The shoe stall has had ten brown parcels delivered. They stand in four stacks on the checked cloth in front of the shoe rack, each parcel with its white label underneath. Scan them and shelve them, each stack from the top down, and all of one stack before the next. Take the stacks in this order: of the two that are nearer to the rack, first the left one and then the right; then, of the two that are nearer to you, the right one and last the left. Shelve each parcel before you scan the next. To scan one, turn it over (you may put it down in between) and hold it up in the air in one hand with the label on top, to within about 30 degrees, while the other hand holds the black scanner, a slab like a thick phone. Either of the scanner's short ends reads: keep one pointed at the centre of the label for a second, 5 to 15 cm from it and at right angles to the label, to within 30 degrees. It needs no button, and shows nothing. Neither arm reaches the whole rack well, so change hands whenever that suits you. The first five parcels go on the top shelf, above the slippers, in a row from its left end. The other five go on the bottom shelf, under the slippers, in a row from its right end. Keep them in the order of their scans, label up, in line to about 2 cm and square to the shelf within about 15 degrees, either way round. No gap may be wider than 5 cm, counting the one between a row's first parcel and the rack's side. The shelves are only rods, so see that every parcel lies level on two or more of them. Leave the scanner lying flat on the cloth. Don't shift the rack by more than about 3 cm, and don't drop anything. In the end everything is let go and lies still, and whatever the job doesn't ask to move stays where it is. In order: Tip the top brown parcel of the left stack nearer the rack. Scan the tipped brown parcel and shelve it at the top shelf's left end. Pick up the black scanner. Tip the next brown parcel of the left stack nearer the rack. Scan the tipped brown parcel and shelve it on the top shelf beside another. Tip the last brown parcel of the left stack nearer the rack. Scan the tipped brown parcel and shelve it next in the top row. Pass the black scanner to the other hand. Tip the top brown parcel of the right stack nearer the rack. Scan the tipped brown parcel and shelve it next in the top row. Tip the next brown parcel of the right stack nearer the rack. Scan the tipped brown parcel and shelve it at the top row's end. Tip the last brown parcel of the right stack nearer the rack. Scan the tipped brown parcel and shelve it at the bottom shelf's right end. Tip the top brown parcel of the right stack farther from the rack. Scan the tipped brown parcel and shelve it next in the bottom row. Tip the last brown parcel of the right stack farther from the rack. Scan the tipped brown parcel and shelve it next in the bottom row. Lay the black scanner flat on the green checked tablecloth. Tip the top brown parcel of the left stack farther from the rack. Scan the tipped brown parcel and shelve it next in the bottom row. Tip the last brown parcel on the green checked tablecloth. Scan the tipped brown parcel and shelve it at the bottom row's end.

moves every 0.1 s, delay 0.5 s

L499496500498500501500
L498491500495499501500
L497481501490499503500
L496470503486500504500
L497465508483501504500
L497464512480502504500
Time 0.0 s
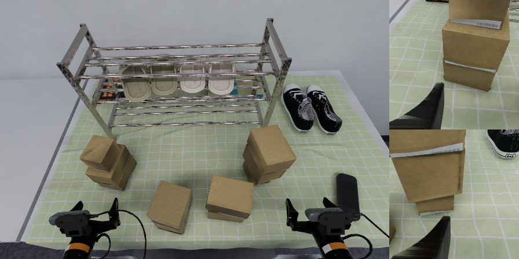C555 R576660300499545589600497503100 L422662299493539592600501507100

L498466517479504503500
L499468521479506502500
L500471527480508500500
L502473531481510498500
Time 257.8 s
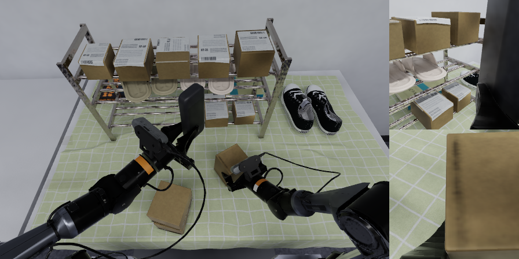C555 R529676335461563567586500551093 L495607329569498573573500431024

R502503492478499486500
R503505492477499486500
R503507493477500486500
R503508493477500486500
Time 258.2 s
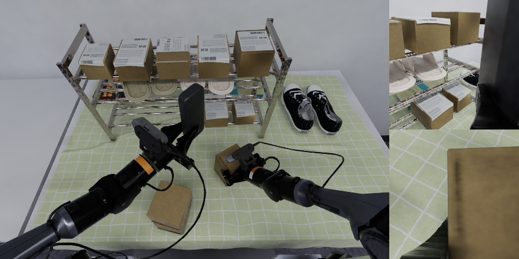C555 R528675336469580552586500551093 L495607329569498573573500431024

R503508494477500486500
R503508495477500486500
R503507495477500486500
R503506495478500486500
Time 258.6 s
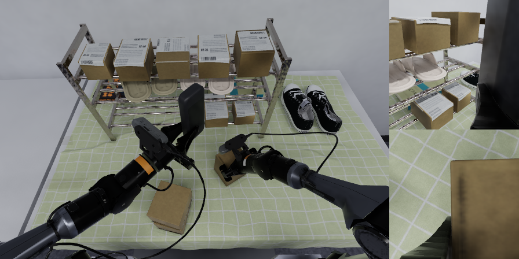C555 R527674336480592532585501552093 L495607329569498573573500431024

R504505494482500489500
R504504493486500491500
R505503493491500494467
R504502493494500496467
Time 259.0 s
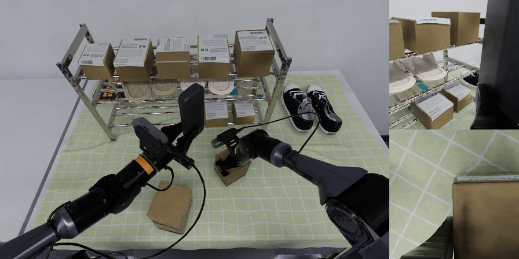C555 R526676337492599510585501552093 L495607329569498573573500431024

R504502494496500497481
R503502495497500498484
R503502495497500498484
R503502495498500498484
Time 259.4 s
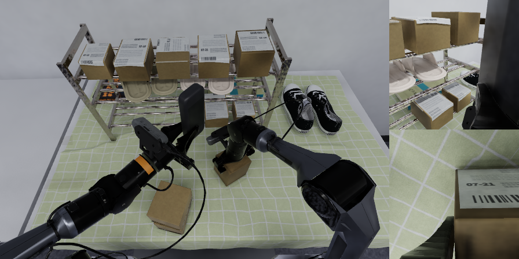C555 R526677337501600496585502552080 L495607329569498573573500431024

R503502495498500498490
R503502495
R503502496
R503502496
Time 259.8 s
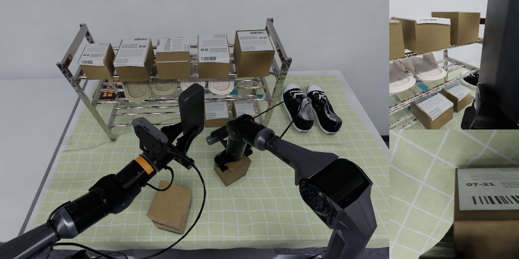C555 R526677337501600495585502552077 L495607329569498573573500431024

R503502497
R503502497
R503502497
R502502497
R502502498
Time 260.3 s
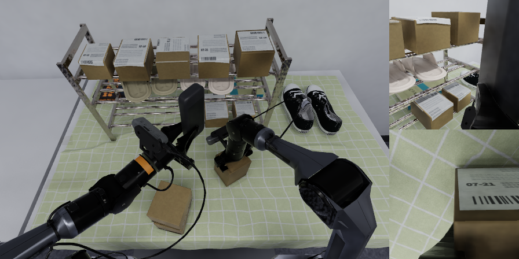C555 R526677337501600494586502552077 L495607329569498573573500431024

R502502498
R502501498
R502501498
R501496498501500500490
R500491499503500502490
R499480501508500505490
R497470505514500509490
R492468512521500514490
R488469520526501517490
R486476524528501518490
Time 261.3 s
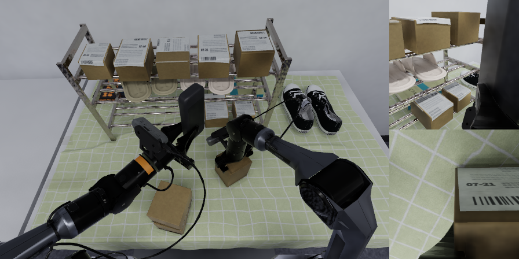C555 R528677335503600494585501552077 L495607329569498573573500431024

R486481525529501518490
R488482524529501519490
R489479523530502519490
R491474522530502519490
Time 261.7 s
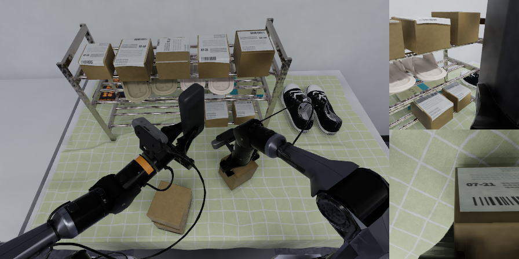C555 R530673332498600503585500552077 L495607329569498573573500431024

R491471520530502520490
R493467519530502520490 L506499503
R495465518531503519490 L512497506499501500490
R495463521530503519490 L524494511499503500490
